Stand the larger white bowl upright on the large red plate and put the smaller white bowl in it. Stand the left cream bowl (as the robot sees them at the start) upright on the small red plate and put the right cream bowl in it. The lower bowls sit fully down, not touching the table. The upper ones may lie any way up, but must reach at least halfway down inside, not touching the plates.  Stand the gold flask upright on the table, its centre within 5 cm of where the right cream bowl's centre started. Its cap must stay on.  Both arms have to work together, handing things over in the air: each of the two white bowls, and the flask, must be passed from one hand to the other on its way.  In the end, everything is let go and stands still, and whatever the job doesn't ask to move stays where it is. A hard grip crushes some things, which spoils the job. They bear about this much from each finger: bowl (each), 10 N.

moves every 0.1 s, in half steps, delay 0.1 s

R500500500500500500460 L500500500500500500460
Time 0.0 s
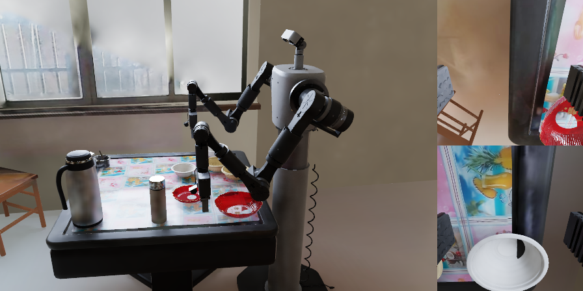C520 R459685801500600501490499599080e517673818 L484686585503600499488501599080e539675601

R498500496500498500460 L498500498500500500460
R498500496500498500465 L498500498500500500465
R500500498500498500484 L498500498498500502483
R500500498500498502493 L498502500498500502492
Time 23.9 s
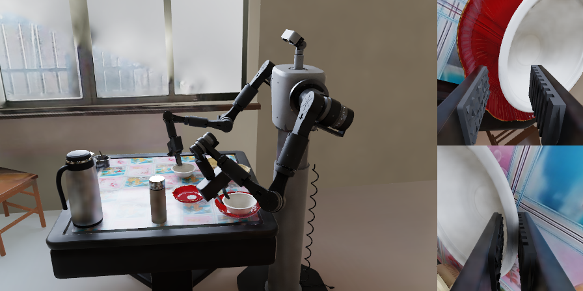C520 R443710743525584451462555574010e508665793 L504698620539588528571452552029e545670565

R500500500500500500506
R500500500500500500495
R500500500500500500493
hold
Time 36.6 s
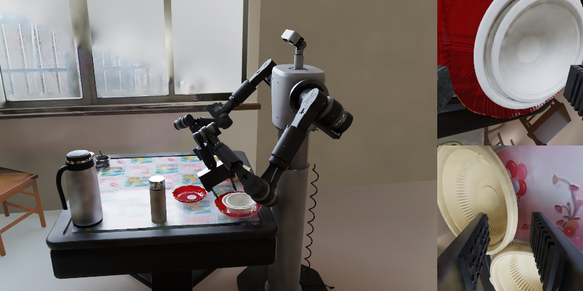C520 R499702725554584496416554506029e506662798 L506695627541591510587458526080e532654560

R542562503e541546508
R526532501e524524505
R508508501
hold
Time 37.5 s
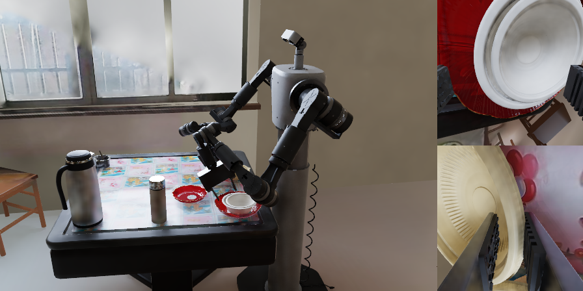C520 R505710725554584496416554506011e511667798 L506695627541591510587458526080e532654560

hold
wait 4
R502482496e494494497
R507448491e487486493
R505442490e485484490
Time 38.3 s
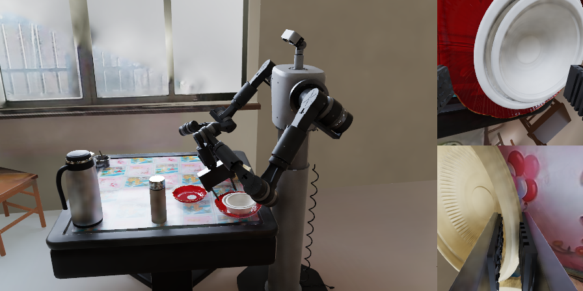C520 R505706725554584497416554507011e510666798 L506695627541591510587458526080e532654560

R501470494e490490495
R500492498
hold
hold
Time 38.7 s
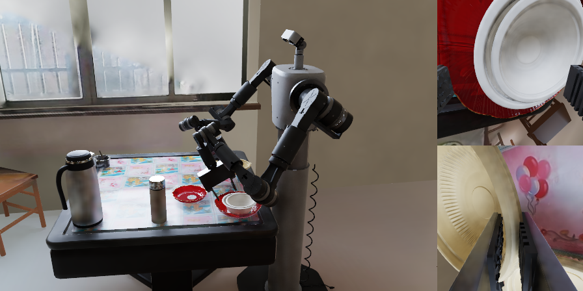C520 R505702725554584497416554507011e508664797 L506695627541591510587458526080e532654560

hold
R484498484500510502500e497496492
R446496442500532504500e489486473
R399490395499560508500e481470448
R361478366497580506500e475458429
R346468357496586502500e477448419
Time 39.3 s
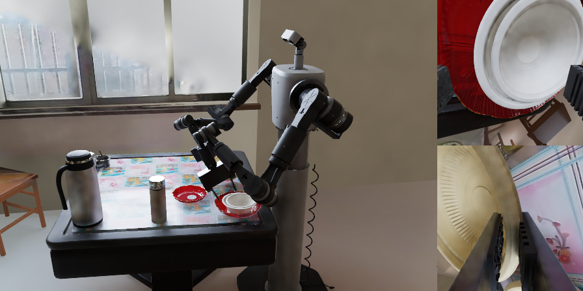C520 R486701706544586476424550541011e505659788 L506695627541591510587458526080e532654560

R355468368496584498500e479444417
R374466382494576495500e484446424
R411474412495556493500e490456441
R451482448497532494500e494470463
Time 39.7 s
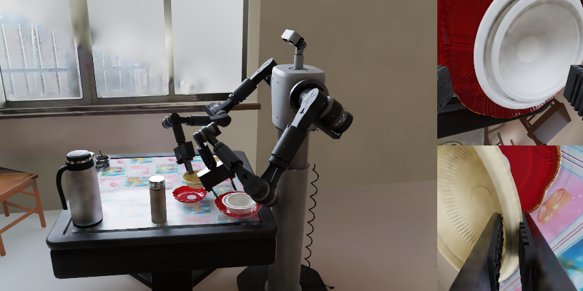C520 R459696682526585454459553574011e502650775 L506695627541591510587458526080e532654560

R482490478498512498500e498486484
R497496494
hold
hold
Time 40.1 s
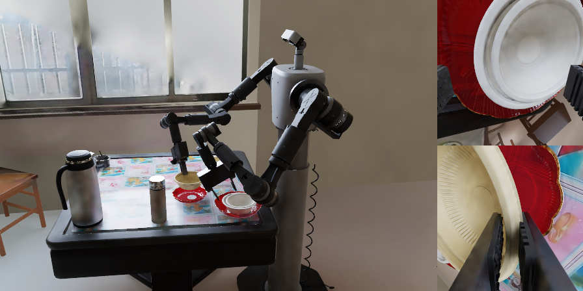C520 R456695679524584452463554576011e502647771 L506695627541591510587458526080e532654560

hold
R498530500e504504498
R496584500e511512495
R502598502e513514493
R506550503e506508497
R504512500
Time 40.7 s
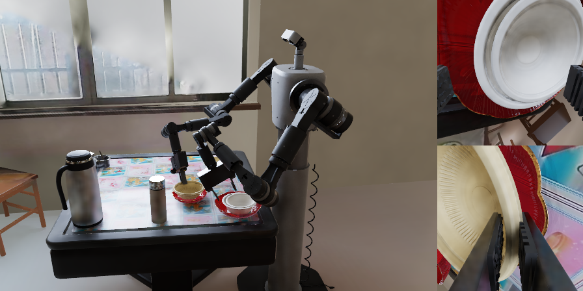C520 R456709679524584452464554576011e503649771 L506695627541591510587458526080e532654560

hold
hold
hold
R498500500500500500514
R498500502500500500514
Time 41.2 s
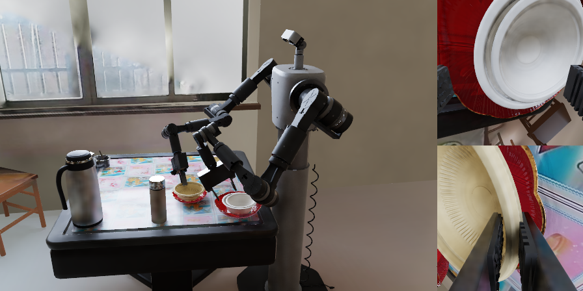C520 R456709679524584452464554576019e503649771 L506695627541591510587458526080e532654560

R497488506500500500510
R495478510500500500505
R493474509
R493474511
